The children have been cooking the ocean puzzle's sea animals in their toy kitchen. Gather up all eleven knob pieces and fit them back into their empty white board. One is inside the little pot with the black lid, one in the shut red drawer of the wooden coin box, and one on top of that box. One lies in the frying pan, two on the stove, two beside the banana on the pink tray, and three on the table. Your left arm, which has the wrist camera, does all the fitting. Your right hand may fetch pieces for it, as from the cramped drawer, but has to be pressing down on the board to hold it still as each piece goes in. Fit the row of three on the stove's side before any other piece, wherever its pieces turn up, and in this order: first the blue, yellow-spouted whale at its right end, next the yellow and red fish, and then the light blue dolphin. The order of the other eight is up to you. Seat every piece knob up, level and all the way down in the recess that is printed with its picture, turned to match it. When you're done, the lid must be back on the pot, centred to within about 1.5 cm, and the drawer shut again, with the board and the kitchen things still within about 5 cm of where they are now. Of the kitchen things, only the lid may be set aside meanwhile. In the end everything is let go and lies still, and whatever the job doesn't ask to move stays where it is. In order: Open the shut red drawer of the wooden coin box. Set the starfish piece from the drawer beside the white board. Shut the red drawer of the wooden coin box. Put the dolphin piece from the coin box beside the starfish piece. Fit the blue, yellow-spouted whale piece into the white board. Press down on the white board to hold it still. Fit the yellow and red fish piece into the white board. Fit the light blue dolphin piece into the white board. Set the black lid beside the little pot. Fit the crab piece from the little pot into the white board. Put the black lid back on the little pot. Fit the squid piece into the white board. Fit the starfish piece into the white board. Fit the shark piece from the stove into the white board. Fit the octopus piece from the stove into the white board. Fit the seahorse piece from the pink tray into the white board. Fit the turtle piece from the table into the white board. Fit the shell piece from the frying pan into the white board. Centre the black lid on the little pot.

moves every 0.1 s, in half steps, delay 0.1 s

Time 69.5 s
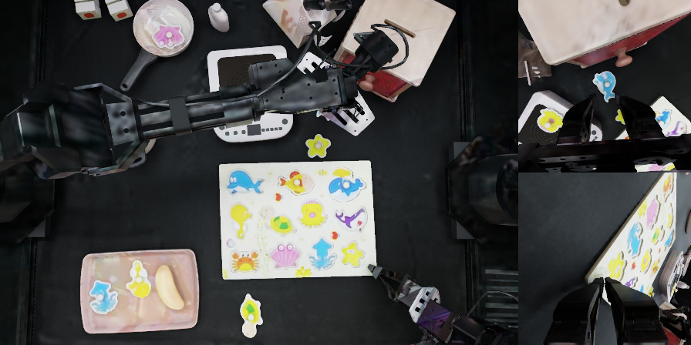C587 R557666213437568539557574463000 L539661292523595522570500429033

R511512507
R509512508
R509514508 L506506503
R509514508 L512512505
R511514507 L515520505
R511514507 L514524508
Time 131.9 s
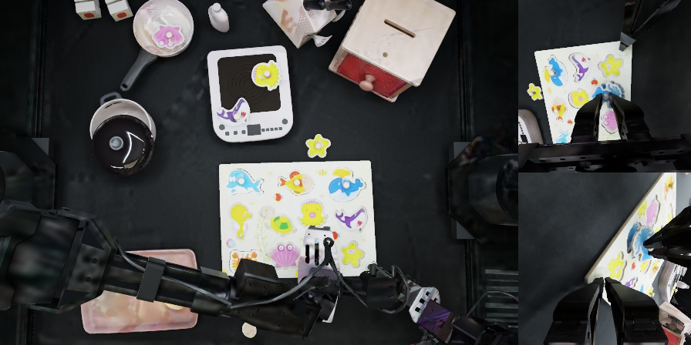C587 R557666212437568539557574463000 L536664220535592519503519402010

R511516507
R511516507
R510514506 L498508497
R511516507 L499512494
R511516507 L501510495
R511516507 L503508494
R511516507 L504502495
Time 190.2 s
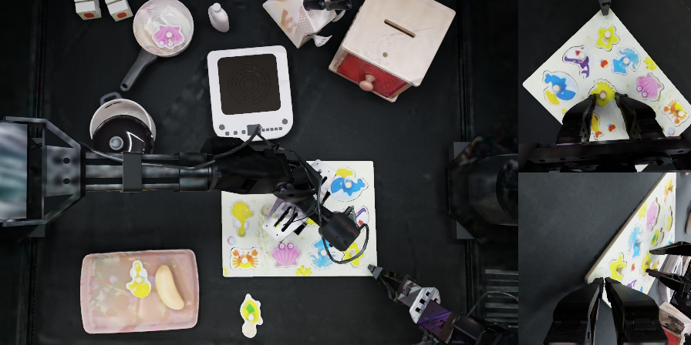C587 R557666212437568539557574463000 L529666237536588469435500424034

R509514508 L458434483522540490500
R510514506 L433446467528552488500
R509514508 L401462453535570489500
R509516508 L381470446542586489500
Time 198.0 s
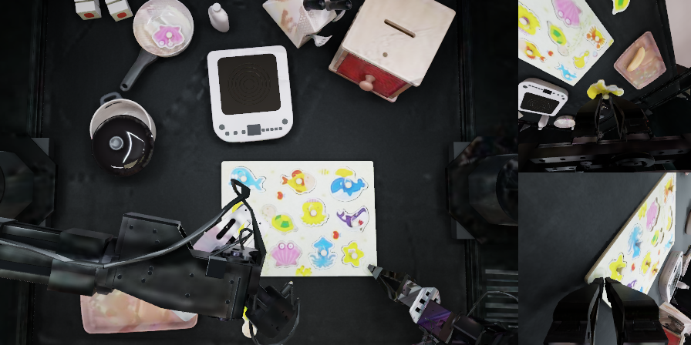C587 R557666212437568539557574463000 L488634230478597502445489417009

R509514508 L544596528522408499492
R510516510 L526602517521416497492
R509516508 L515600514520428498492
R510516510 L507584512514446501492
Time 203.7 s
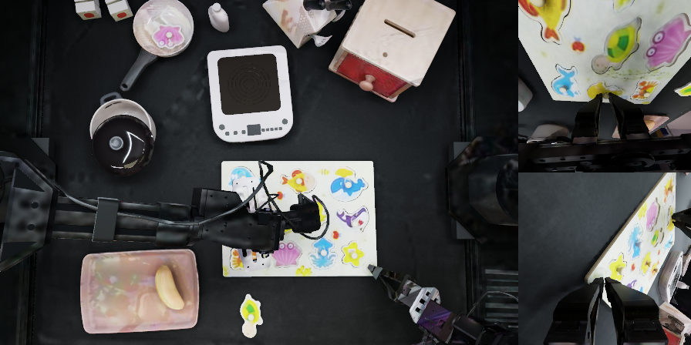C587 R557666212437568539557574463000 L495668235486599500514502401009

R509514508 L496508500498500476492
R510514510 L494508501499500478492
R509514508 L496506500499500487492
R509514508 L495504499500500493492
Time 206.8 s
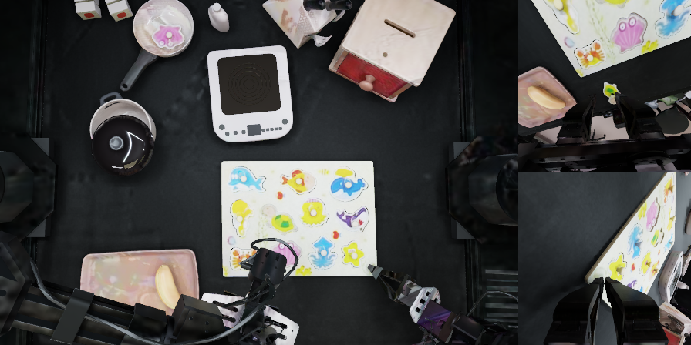C587 R557666212437568539557574463000 L500659195500600500597500476033

R509516508 L505512456502480499500
R509516508 L504514475502490499500
R509516508 L501508486
R509516508 L501502490
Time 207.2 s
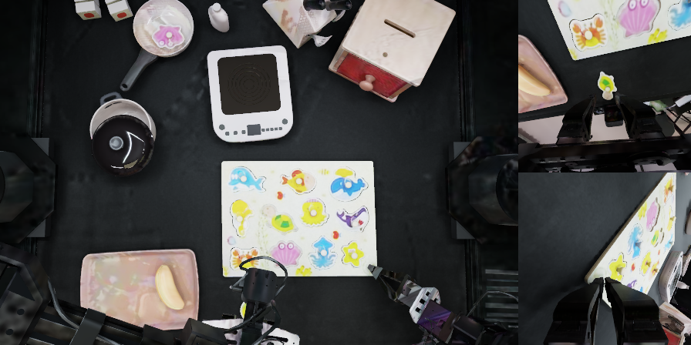C587 R557666212437568539557574463000 L500661190500600501599500485033

R509516508 L499498491
R511516507 L499498491
R511516507 L499498491
R509516508 L499498491
R509516508 L499498491
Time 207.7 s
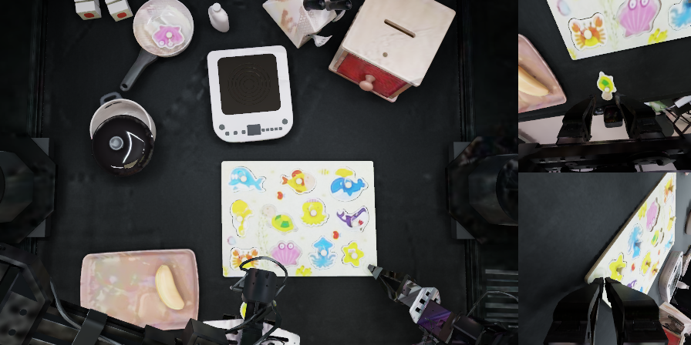C587 R557666212437568539557574463000 L501661190500600501599500485033

R509516508 L500500496
R509516508
R509516508
R509516508
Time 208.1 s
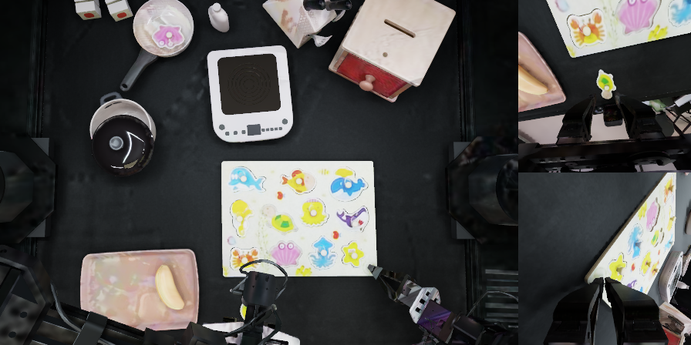C587 R557666212437568539557574463000 L501661189500600501599500485033

R509516508 L502508499
R509516508 L503516498
R509516508 L503524498
R509516508 L506526499
R509516508 L504526500
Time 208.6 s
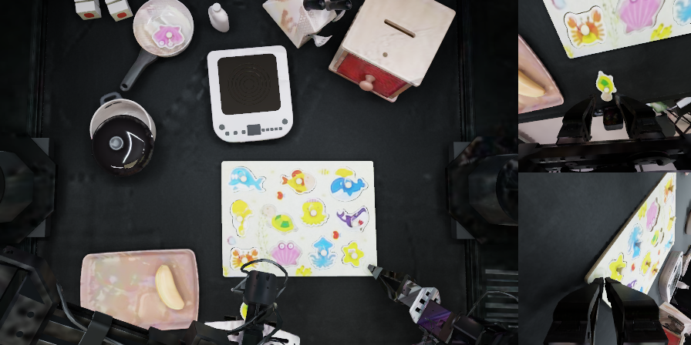C587 R557666212437568539557574463000 L501665189500600501599500485033

R509516508 L503526501
R509516508 L500522500
R508516507 L498520501
R509516508 L495516503
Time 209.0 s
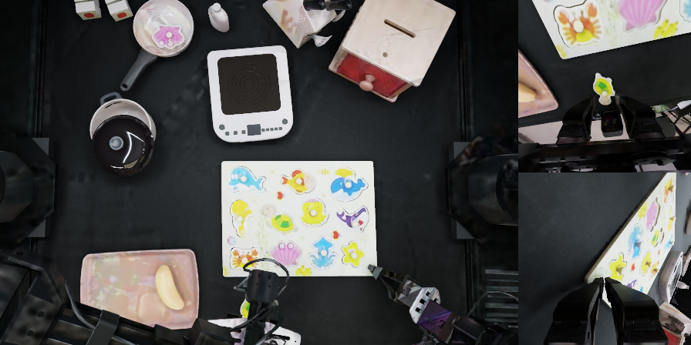C587 R557666212437568539557574463000 L502667188501600500599499485033

R509516508 L493512504
R509516508 L493510504
R509516508 L493510504
R509516508 L493510504
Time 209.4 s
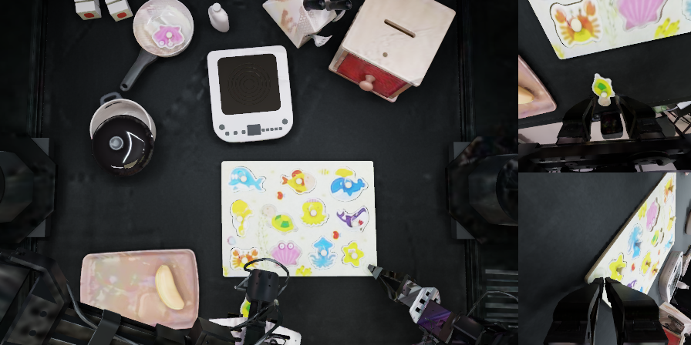C587 R557666212437568539557574463000 L502668188501600500599499485033

R509516508 L493508504
R509516508 L495506503
R509516508 L497504502
R509516508 L499502503
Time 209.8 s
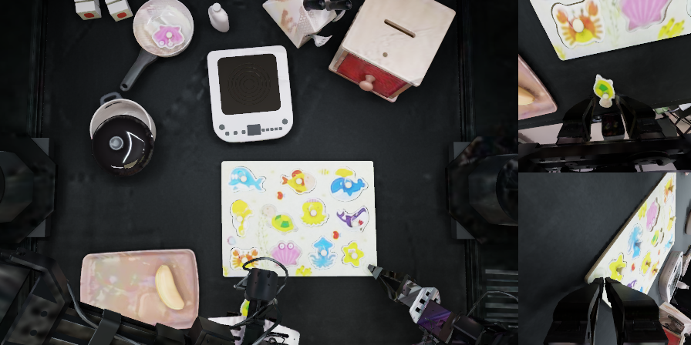C587 R557666212437568539557574463000 L501669189500600501599500485033

R509516508 L498502501
R509516508 L501500502
R510516510
R509514508
R509514508 L501500502500500500467
R509516508 L501500502500500500467
R511516507 L501500502500500500480
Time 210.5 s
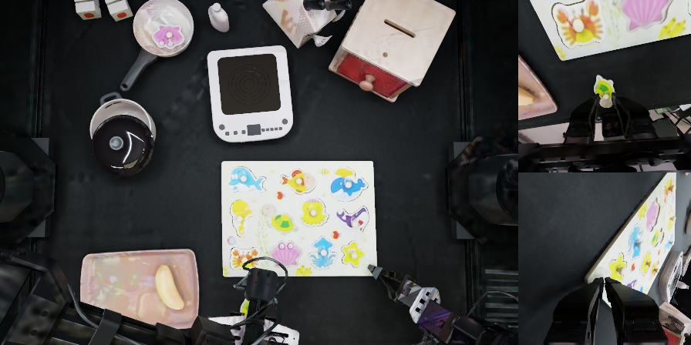C587 R557666212437568539557574463000 L501669189500600501599500485010

R510516510 L501500502500500500492
R509516508 L500500500500500500492
R509516508 L500500500500500500492
R509514508
R509514508
R509516508 L500498500
R511516507
R509516508 L499486503500504500492
R509514508 L500472504500508500492
R509514508 L505456516500532504492
R511516507 L511436526500552504492
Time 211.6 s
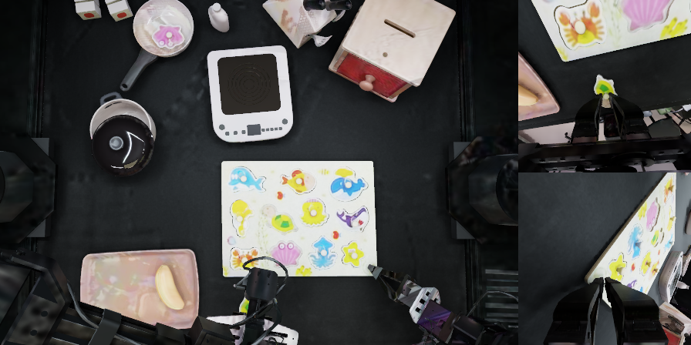C587 R557666212437568539557574463000 L500668190497600502597503477010

R510516510 L525436550499574505492
R510516510 L533440569496586505492
R510516510 L537448580495594507492
R510516510 L535454581495598507492
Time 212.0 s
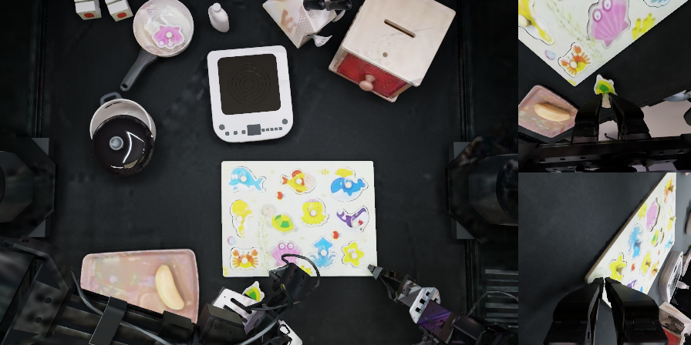C587 R557666212437568539557574463000 L502663200491600505571510430010

R511514507 L534464579494602510492
R509514508 L532474579493602511492
R510516510 L530482580492600514492
R509514508 L531486581490600515492
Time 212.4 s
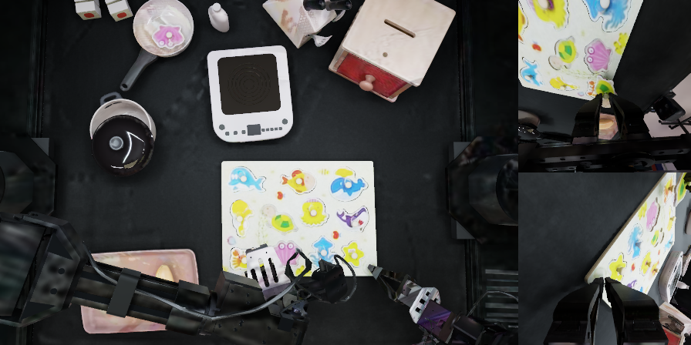C587 R557666212437568539557574463000 L506659213487599508511510401009

R509514508 L531488581489598518492
R510516510 L530490580488594516492
R510516510 L528492576489580513492
R509514508 L527492570489568513492
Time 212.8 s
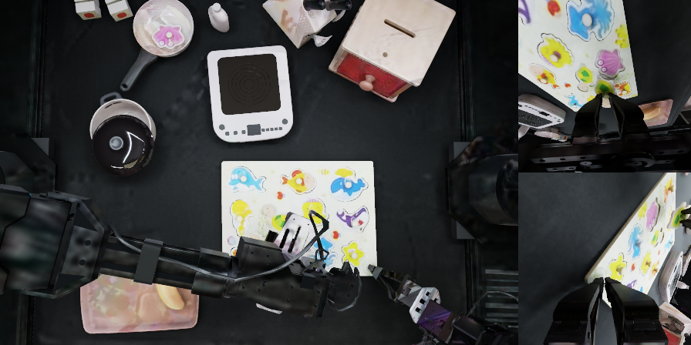C587 R557666212437568539557574463000 L510659227481597512452501412009

R509514508 L523500556492552509492
R509516508 L521510544494540506492
R509514508 L517514525496522500492
R510516510 L510514510496508498492
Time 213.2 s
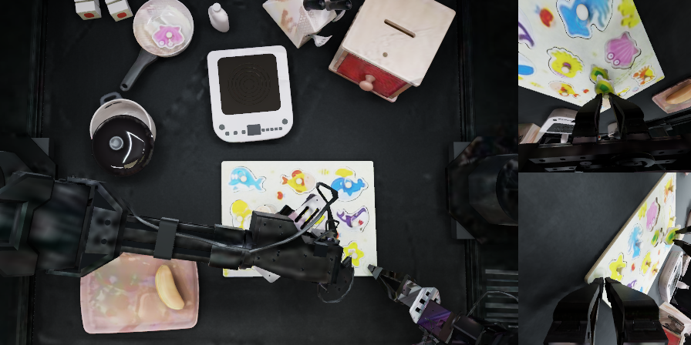C587 R557666212437568539557574463000 L512662235477596514430494428009

R510516510 L512504505
R509514508 L508500502
R511514507 L504496502
R509514508 L506496503
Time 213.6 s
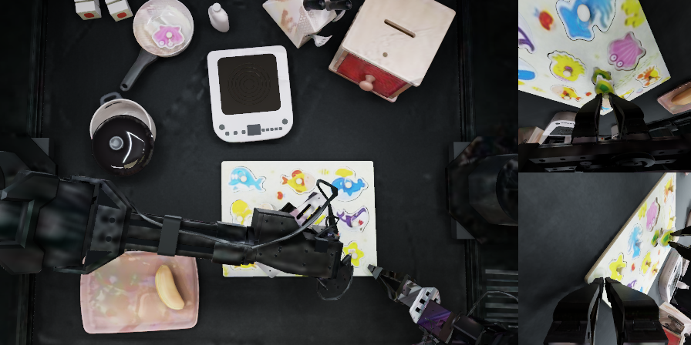C587 R557666212437568539557574463000 L512663235479597513430494429009

R509514508 L504496502
R509514508 L505494504
R509516508 L504494502
R509514508 L504494502
R511514507 L503494498
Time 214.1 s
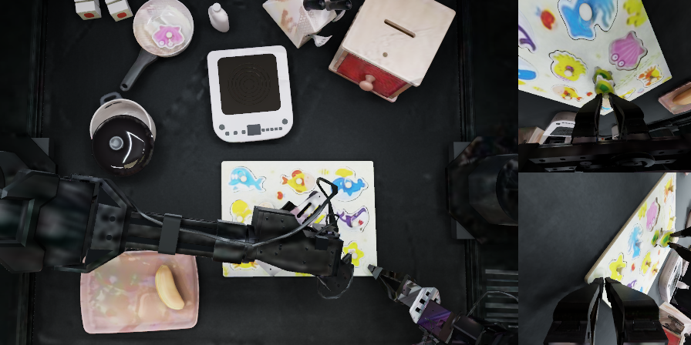C587 R557666212437568539557574463000 L513663236479597513430494429009

R510516510 L503494498
R509514508 L502496499
R509514508 L503494498
R510516510 L503494498
R510516510 L502496499
R509516508
R509516508
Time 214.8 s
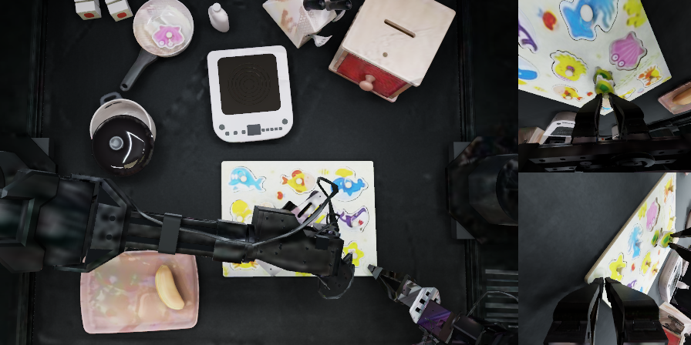C587 R557666212437568539557574463000 L513663236480597513430495429009

R512516509
R510516510
R509516508
R509516508
R511516507 L502502499
R510516510 L504504495
R509516508 L504506495
R510516510 L503512494501502502492
R509516508 L501514495
R509516508 L500518496
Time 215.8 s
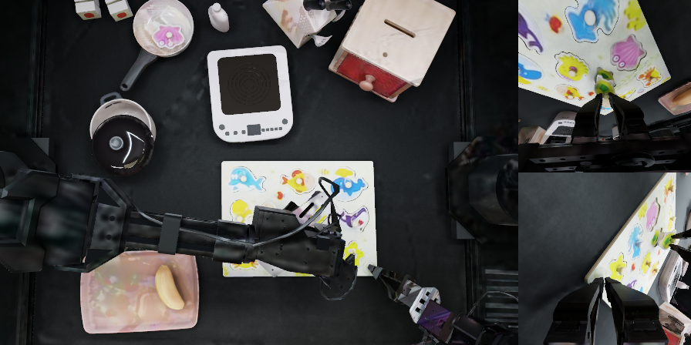C587 R557666212437568539557574463000 L514662236481597513430495429009

R509516508 L500518496
R509514508 L497518495
R509516508 L497516495
R510516510 L497516495
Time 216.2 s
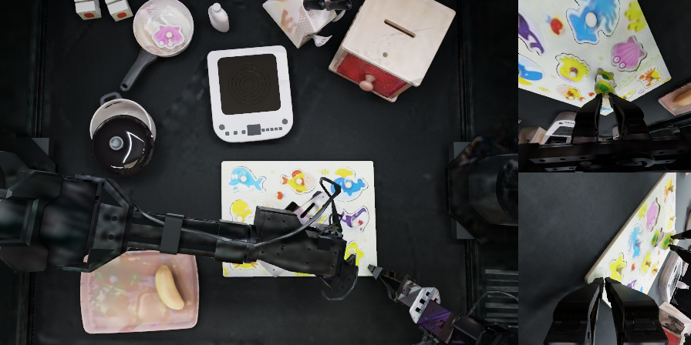C587 R557666212437568539557574463000 L514663236480597513430495429009

R510516510 L497512495
R509516508 L499506494
R510516510 L498502497
R511516507
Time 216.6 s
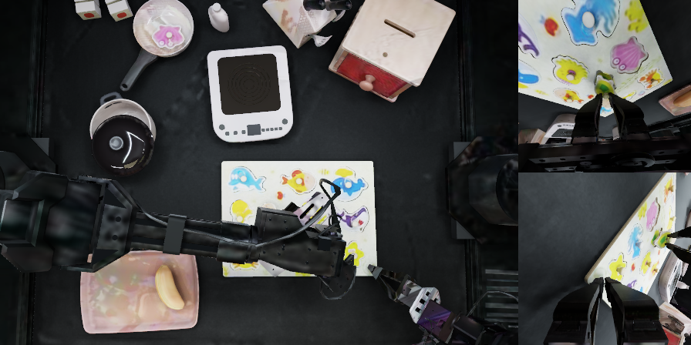C587 R557666212437568539557574463000 L514664235479597513430494429009

R510516510
R509516508
R509516508
R510516510
R509514508
R510516510 L500506500
R509516508 L499510498503500501492
R509514508 L501510497
R509516508 L502512496
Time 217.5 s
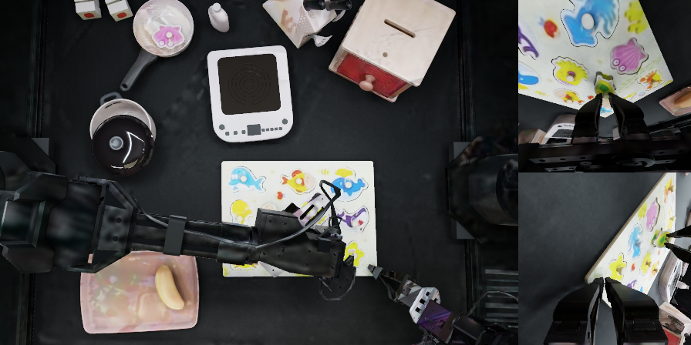C587 R557666212437568539557574463000 L514665235479597514429495430009

R509514508 L504508495
R510516510 L507502496
R509514508 L506502494
R509514508 L504502495
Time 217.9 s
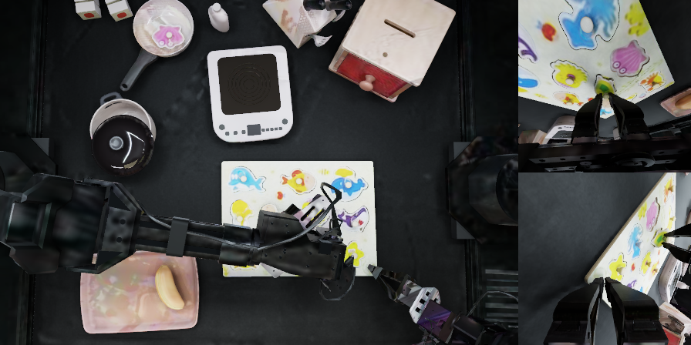C587 R557666212437568539557574463000 L514666235479597514429495430009

R510514510 L502504496496500493492
R509514508 L501508497492500486492
R509514508 L498508497488500484492
R509514508 L498506501486498480492
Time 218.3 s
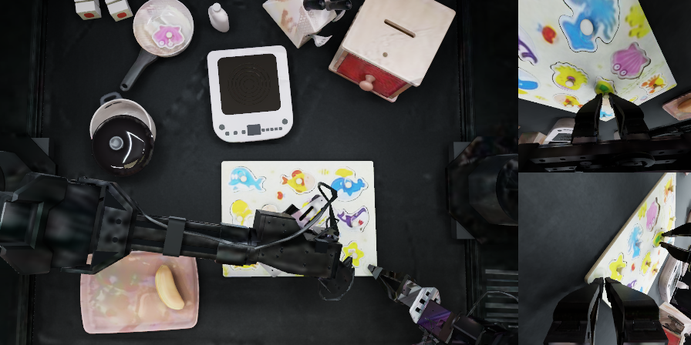C587 R557666212437568539557574463000 L515667235484598512429497430009

R509514508 L497506499486498480492
R509514508 L496506500485500478492
R510514510 L497506502486500480492
R511514507 L497506502487498482492
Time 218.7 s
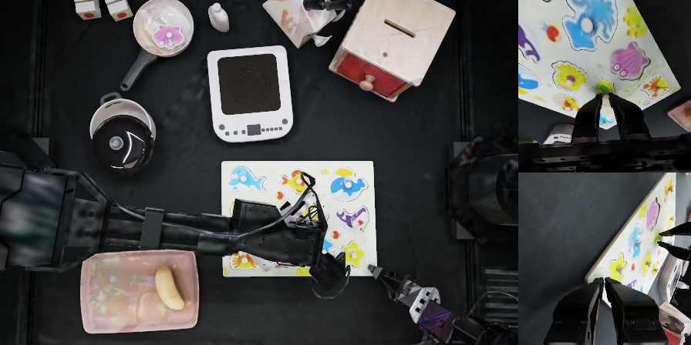C587 R557666212437568539557574463000 L514669235496600504428500431009

R509514508 L496506500490498490492
R509514508 L495504503495498496492
R511514507 L495504503
R510514510 L495504503
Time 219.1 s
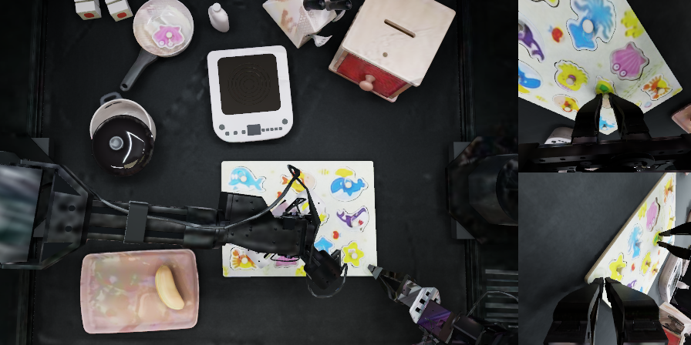C587 R557666212437568539557574463000 L514669234502600501428502431009

R509514508 L494506501
R509514508 L497504502
R509514508 L494504501
R509514508 L494504501
R510514510 L497504502
R510514510 L495504503
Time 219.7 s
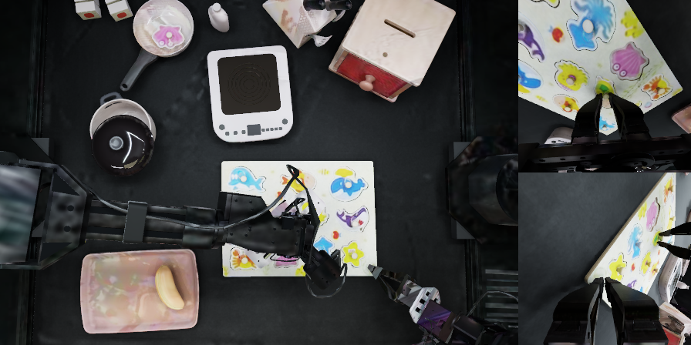C587 R557666212437568539557574463000 L514669234502600501428502430012

R509514508 L495504503
R509512508 L494504501
R509514508 L496502500498498501526
R509514508 L496500500498498501526
R510514510 L497486502498498501520
R509514508 L497472502
R509514508 L494448513500482500500
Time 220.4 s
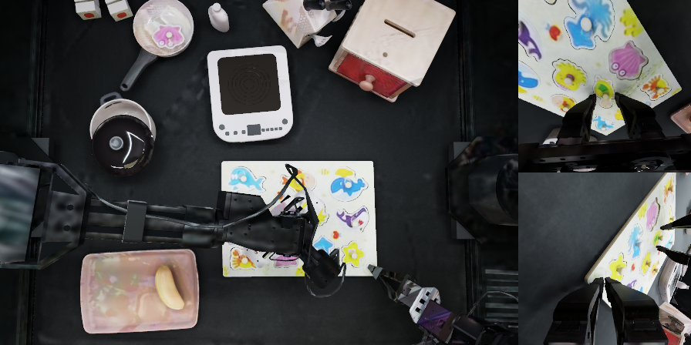C587 R557666212437568539557574463000 L513669234500600500429500430033

R511514507 L492424523502464499500
R512516509501502495500 L480424549502446496500
R509516508 L469436574502436496500
R509516508 L450454605505416497500
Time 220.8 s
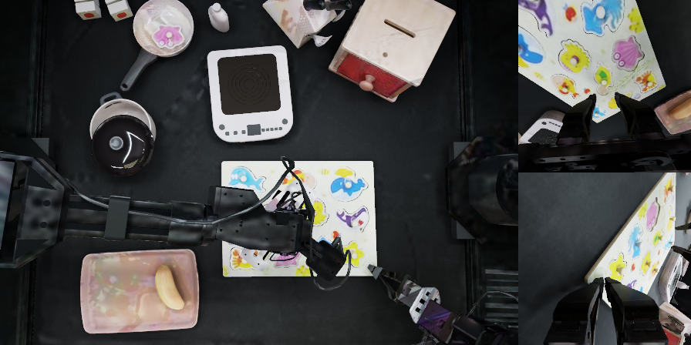C587 R557666212437568539557574463000 L509660239499600500450500413033

R509514508 L439464623506400499500
R510514506 L433472629508392498500
R508516507 L431478625508390498500
R509516508 L435484619508390498500
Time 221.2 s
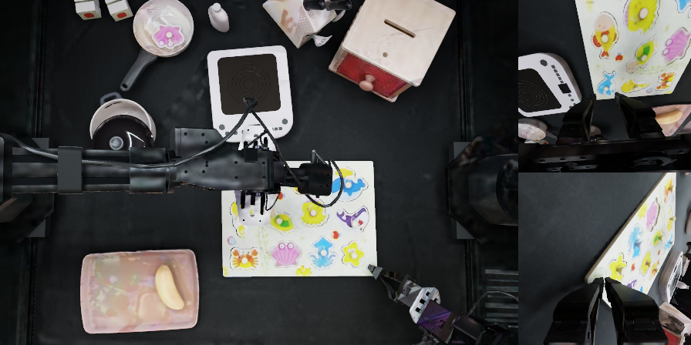C587 R557666212437568539557574463000 L498656260497600503513503401033

R509514508 L435486616510390497500
R509516508 L435490616511392496500
R511516507 L436492613511392496500
R510516510 L434494614511390496500
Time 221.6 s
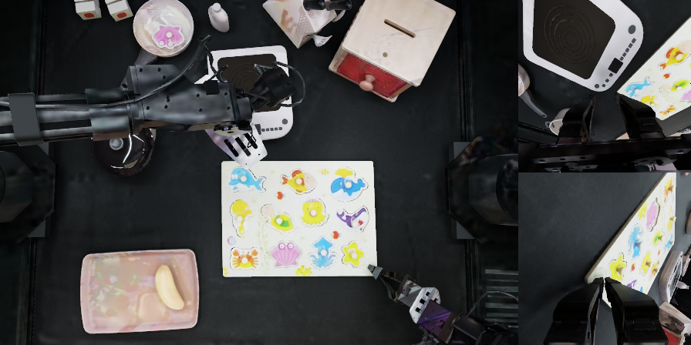C587 R557666212437568539557574463000 L487655279496600505573507432033

R509514508 L434494614511390496500
R511516507 L432496618514390496500
R508514507 L430496619514392496500
R509514508 L427498621513394495500
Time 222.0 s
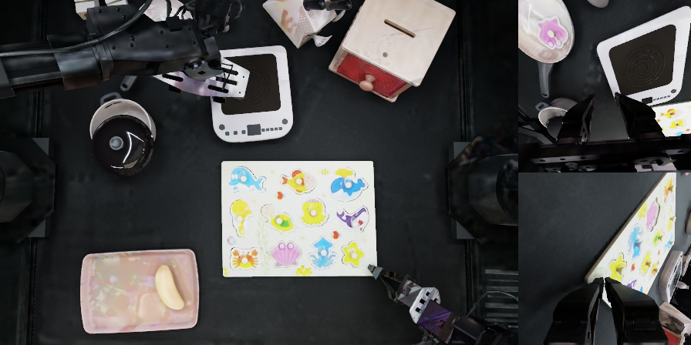C587 R557666212437568539557574463000 L476655298493600507600507495033

R511516507 L427500621513398495500
R508514507 L432502611511412496500
R509514508 L439506598512426497500
R511514507 L455516574509444499500
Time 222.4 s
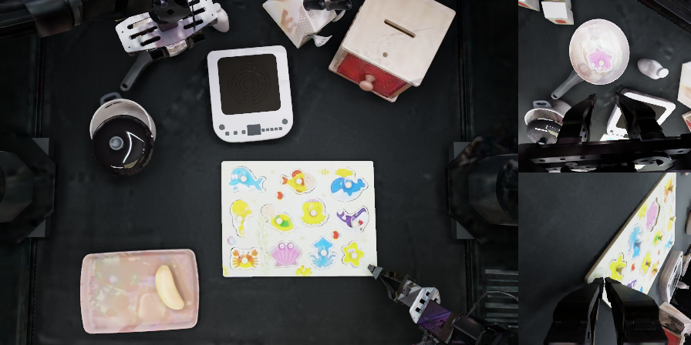C587 R557666212437568539557574463000 L465655317492599509587502550033

R509516508 L466526557506458499500
R509514508 L480530537504476500500
R511514507 L488526528503486501500
R511514507 L492522514501492502500
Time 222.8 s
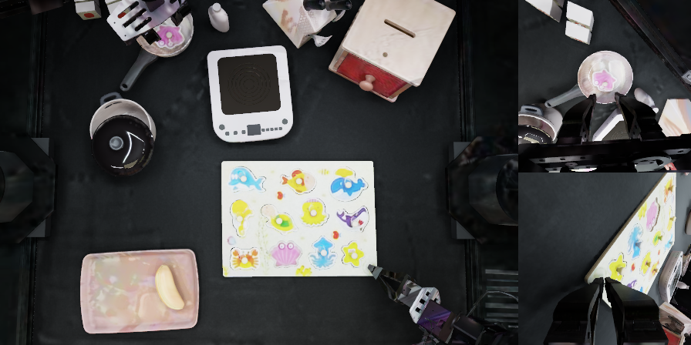C587 R557666212437568539557574463000 L461658324492599511576499565033

R509514508 L493514508
R509514508 L493510508
R511516507 L491510508
R509514508 L491510505
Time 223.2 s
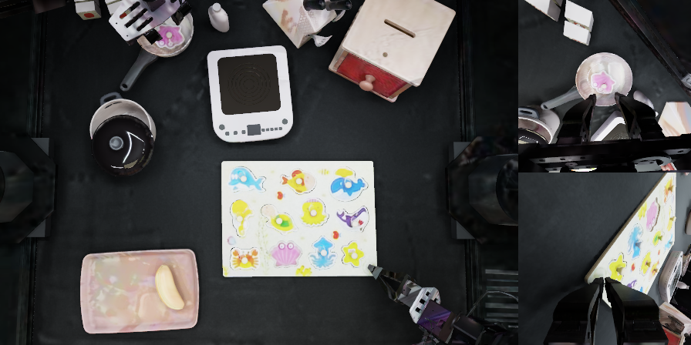C587 R557666212437568539557574463000 L461660325492599511575499566033

R510514506 L494506506
R509516508 L498502504
R509516508
R509514508
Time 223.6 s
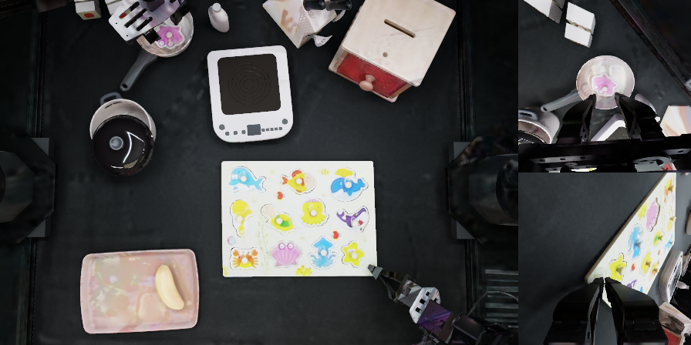C587 R557666212437568539557574463000 L460660325491599511574500567033

R511514507
R509514508 L500506500497500499500
R509516508 L501514502496500500500
R509516508 L500520500493500500500
R510514510 L503524501495502499500
R509514508 L503522501
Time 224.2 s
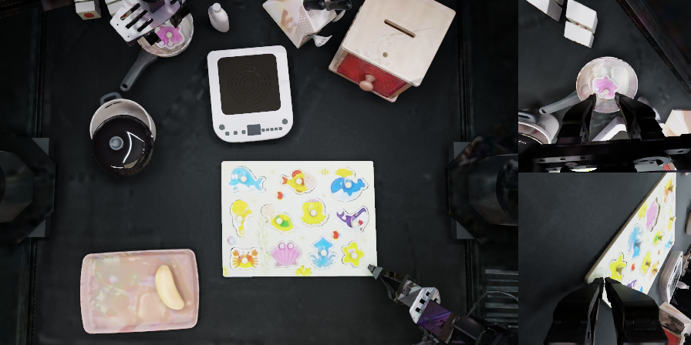C587 R557666212437568539557574463000 L459664325490599507574503568033

R511514507 L504520502
R511516507 L502516499
R509516508 L499514498
R509516508 L498512497
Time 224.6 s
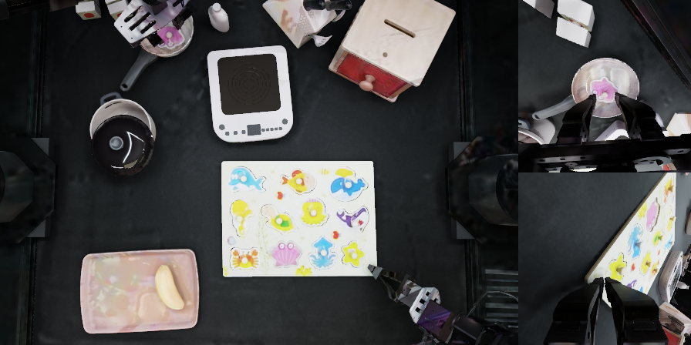C587 R557666212437567539557574463000 L460666326491599508574501568033

R509514508 L497510495
R511516507 L497508495
R511516507 L497506495
R509516508 L496506493
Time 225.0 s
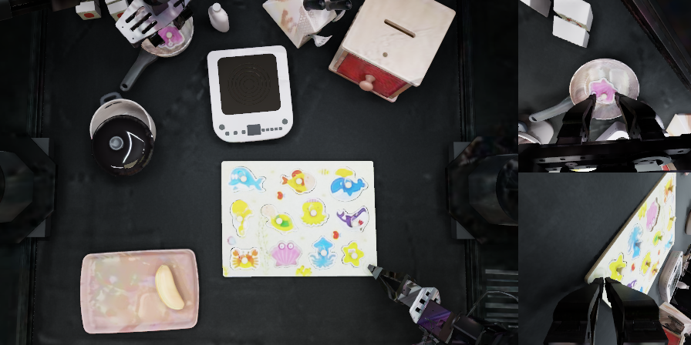C587 R557666212437567539557574463000 L460667326491599508574501567033

R510516510 L496504493
R511514507 L497504495
R509514508 L497504495
R508514507
R509516508
R509516508
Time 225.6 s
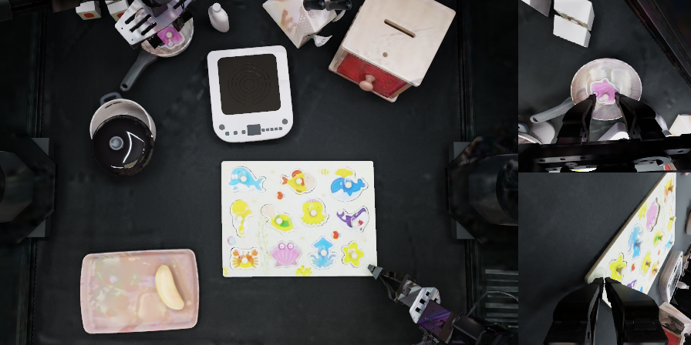C587 R557666212437567539557574463000 L460668325491599507574502567033

R511516507
R510514510 L500500500497500499467
R511516507 L500498500497500499467
R508514507 L501498502500500500480
R510514506 L499498503500498500491
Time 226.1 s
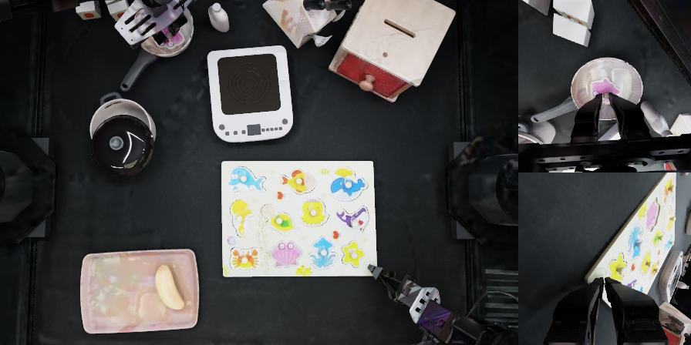C587 R557666212437567539557574463000 L460668325491599506575502566010

R511514507 L499498503500498500491
R509514508 L499498503500498500491
R510516510
R511516507
R511514507 L503498501
R511516507 L504496502
R509514508 L504482502
R509516508 L503470501
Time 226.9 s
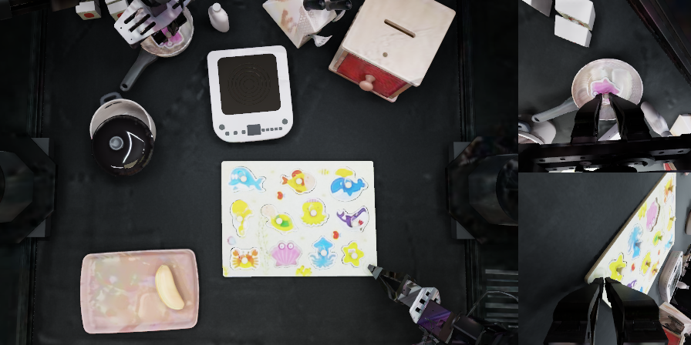C587 R557666212437567539557574463000 L459667325491599506574503567010

R511516507 L503448498502504499491
R511516507 L507428496501510497491
R509516508 L519428480501522497491
R509514508 L528440461499534498491
